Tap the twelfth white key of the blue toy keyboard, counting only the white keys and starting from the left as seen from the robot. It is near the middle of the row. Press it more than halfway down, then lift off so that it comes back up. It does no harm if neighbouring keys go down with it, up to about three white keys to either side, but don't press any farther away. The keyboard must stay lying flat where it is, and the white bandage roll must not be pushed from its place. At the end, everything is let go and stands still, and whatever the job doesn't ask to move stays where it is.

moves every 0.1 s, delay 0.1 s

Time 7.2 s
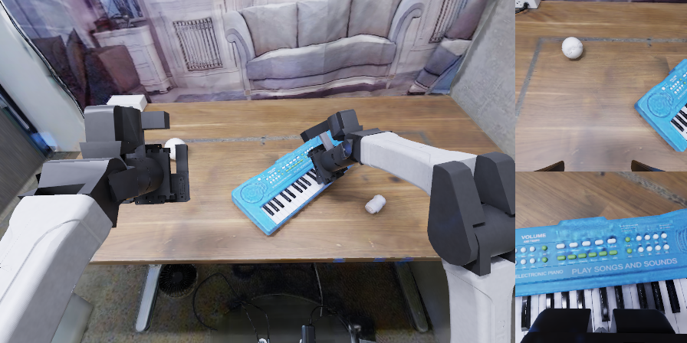C546 R542647379465580549582500557000 L454602335497568573600500504074

R502518497
R502520497
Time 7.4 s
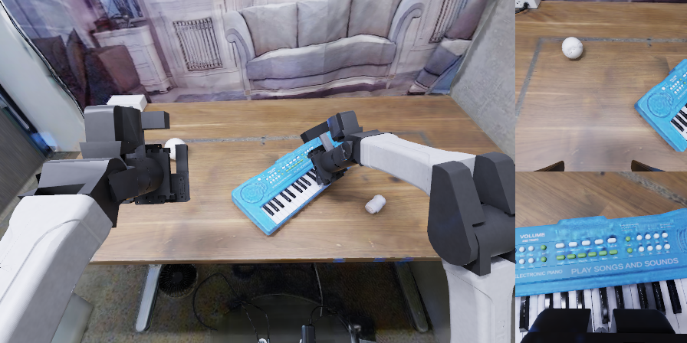C546 R542648379465580549582500557000 L454602335497568573600500504074

R502521496498502500500
R502522496498502500500
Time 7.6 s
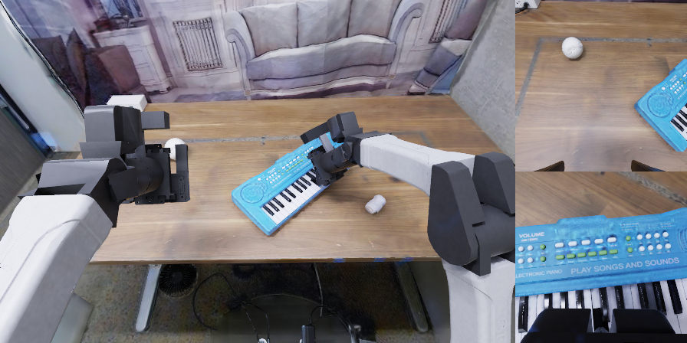C546 R542648379465580549582500557000 L454602335497568573600500504074

R500500500500500500500
hold
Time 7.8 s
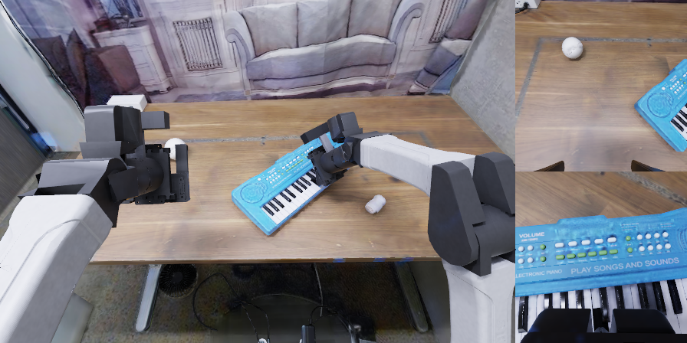C546 R542648379465580549582500557000 L454602335497568573600500504074

R500500499
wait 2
R500486499
R501471499
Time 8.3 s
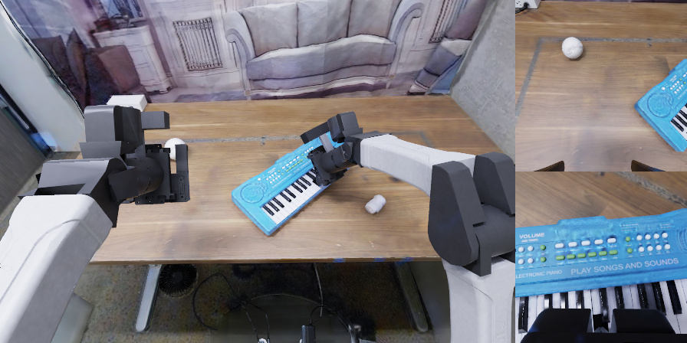C546 R542648379465580549582500557000 L454602335497568573600500504074

R502456496
R505447492
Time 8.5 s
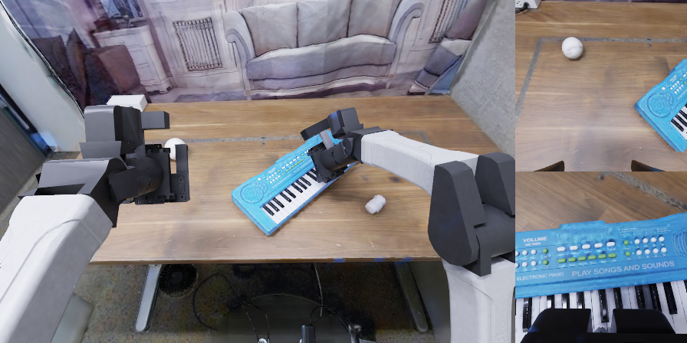C546 R542644380465580550582500557000 L454602335497568573600500504074

R511445481
R515442473
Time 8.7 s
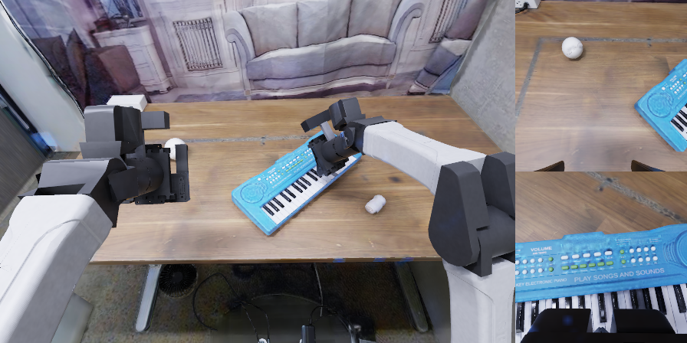C546 R542638380465580549582500557000 L454602335497568573600500504074

R520443466
R523446463
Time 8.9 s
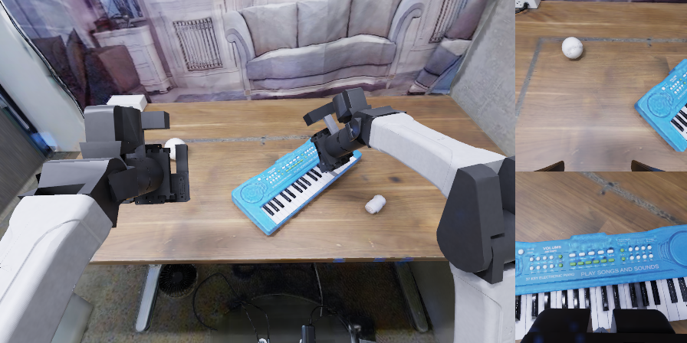C546 R543631376465580549582500558000 L454602335497568573600500504074

R528453460500500500540
R531463456499500500540
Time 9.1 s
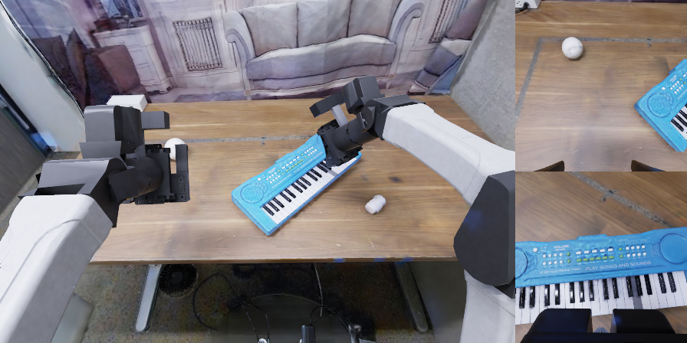C546 R545622372465579550582500558004 L454602335497568573600500504074

R523481464497500499540
R514495476496499499540
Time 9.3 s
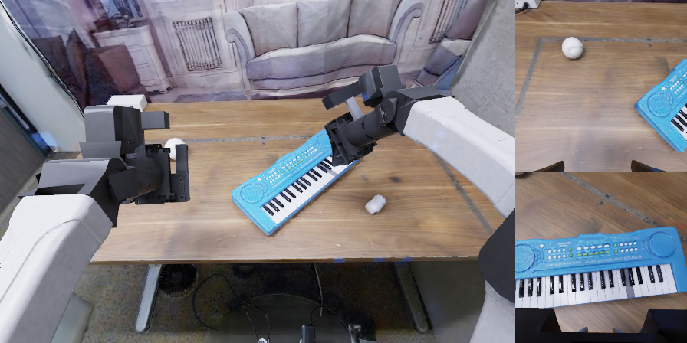C546 R550615367465578552582499557038 L454602335497568573600500504074

R505503487497499500527
R503507490497499500517
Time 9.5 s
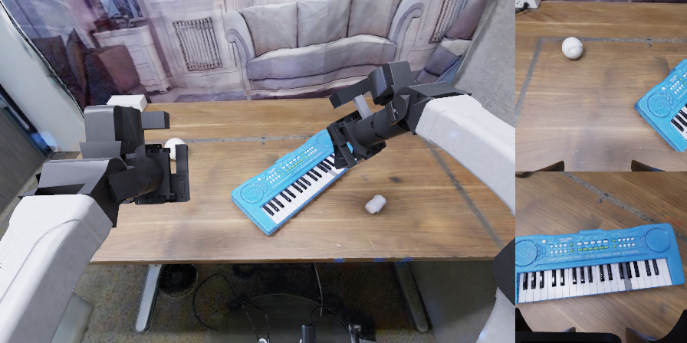C546 R551613365465578552582499557066 L454602335497568573600500504074

R503506491
R503503493
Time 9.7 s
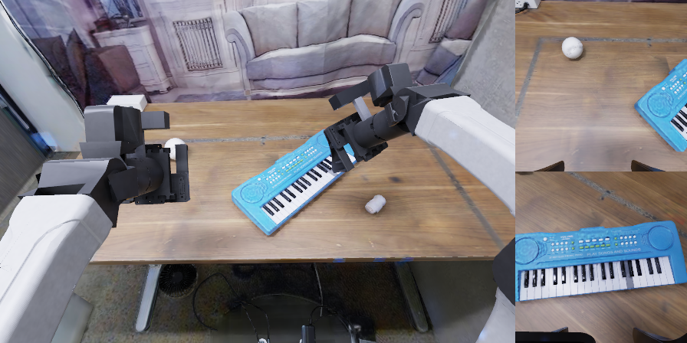C546 R551614364465579550582500558074 L454602335497568573600500504074

R503501493
R503501493
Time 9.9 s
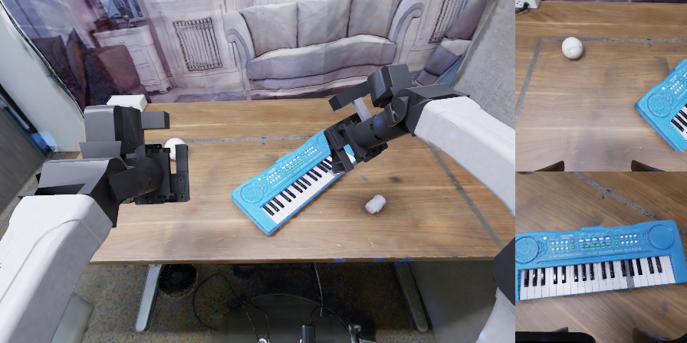C546 R551614364465579550582500558074 L454602335497568573600500504074

R503501494
R503501494
R503501493
R503501493
R503501493
R503501494
R503501493
R503500494
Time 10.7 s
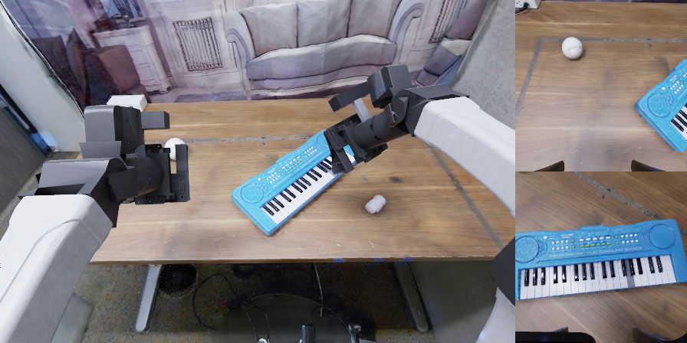C546 R551614364465579550582500558074 L454602335497568573600500504074

R503499495
R503498495
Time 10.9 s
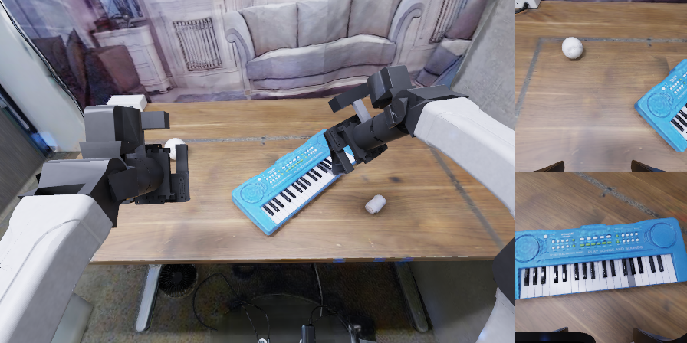C546 R551615364465579549582500558074 L454602335497568573600500504074

R503498496
R503498496
R503498496
R503498496
R503498496
R503498496
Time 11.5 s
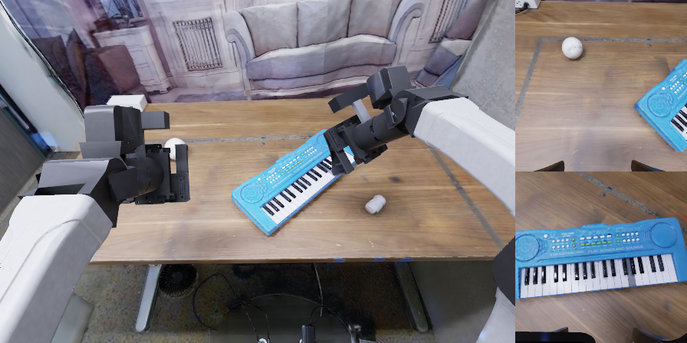C546 R551615363465580549581500558074 L454602335497568573600500504074

R503497497
R502497498
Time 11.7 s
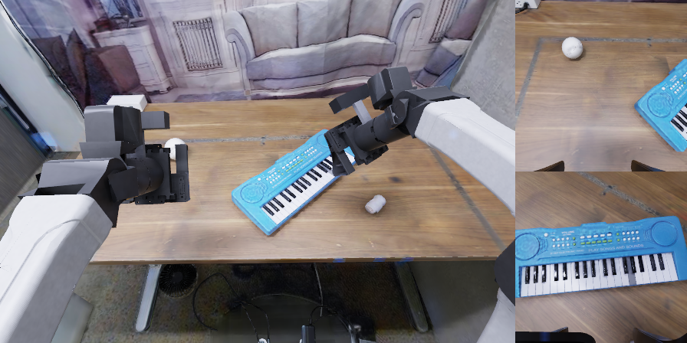C546 R552615363465580549581500558074 L454602335497568573600500504074

R501498499
hold
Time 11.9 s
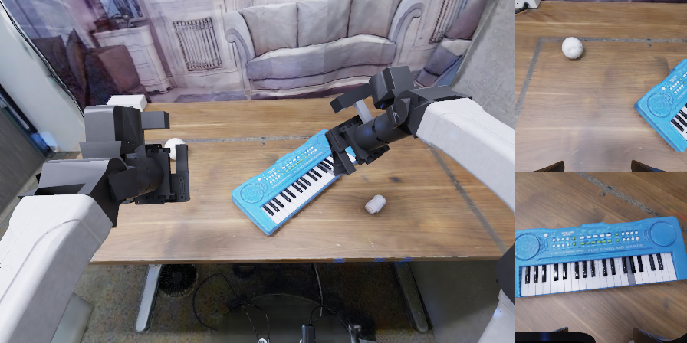C546 R552615363465579549582500558074 L454602335497568573600500504074

hold
hold
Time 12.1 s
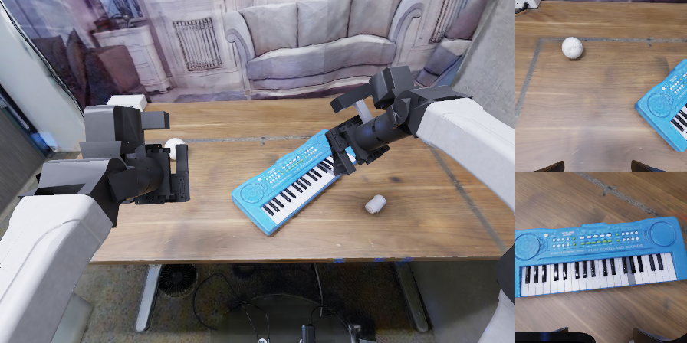C546 R552615363465579549581500558074 L454602335497568573600500504074

hold
hold
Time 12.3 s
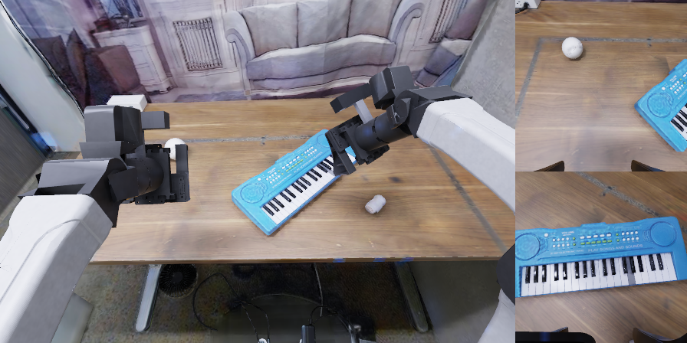C546 R552615363465579549581500558074 L454602335497568573600500504074

hold
hold
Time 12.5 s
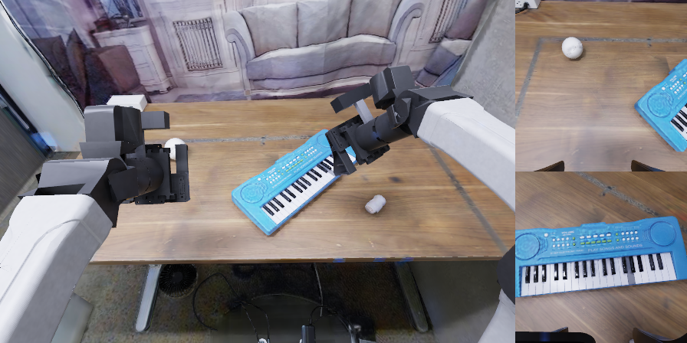C546 R552614363465579549582500558074 L454602335497568573600500504074

hold
hold
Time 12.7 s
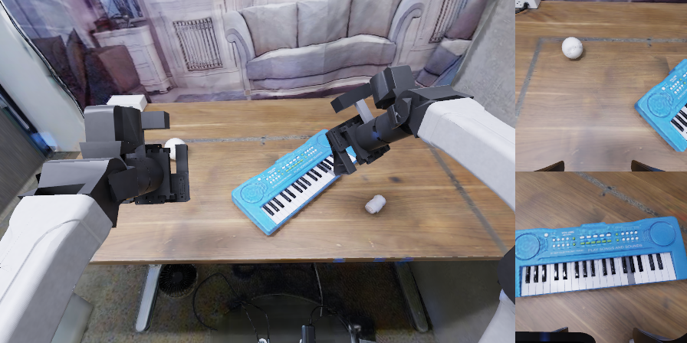C546 R552614363465579549582500558074 L454602335497568573600500504074

hold
hold
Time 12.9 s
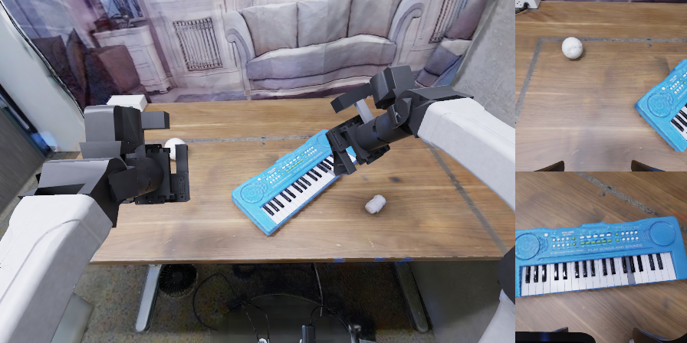C546 R552614363465579549582500558074 L454602335497568573600500504074

hold
hold
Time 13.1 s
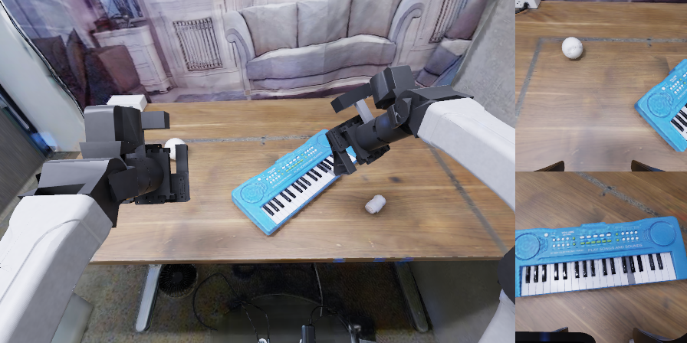C546 R552614363465579549582500558074 L454602335497568573600500504074

done
